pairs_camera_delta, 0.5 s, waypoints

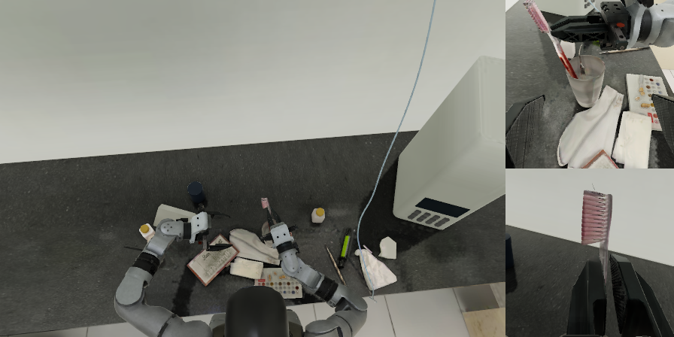R 53 132 970, -33 -84 42, 93 -36 3, 6. L -72 182 924, 94 6 33, 12 86 -49, 82. Camera 1084, 1 -48 -88

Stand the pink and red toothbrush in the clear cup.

R: position x=-1 y=+18 z=+15 rotation rx=+0.4 ry=+0.0 rz=-0.5 grip=-6 | L: position x=+0 y=+0 z=+0 grip=+1
